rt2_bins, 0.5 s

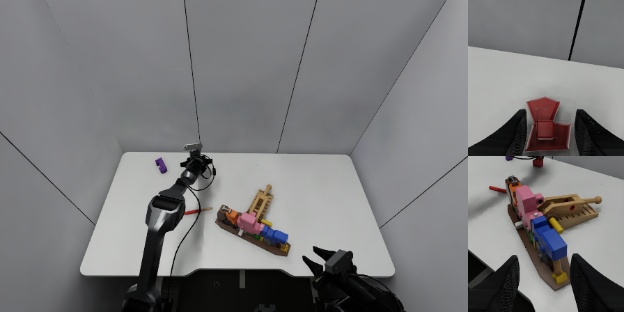R 133 -197 214, 71 55 -45, 61 -79 -1, 38. L 621 219 51, 70 13 -70, 18 -98 0, 36. Camera -101 59 970, 63 -2 -77, 0 -100 2

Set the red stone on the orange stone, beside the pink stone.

0 128 128 128 128 128 128 155 128 128 128 128 128 128 162
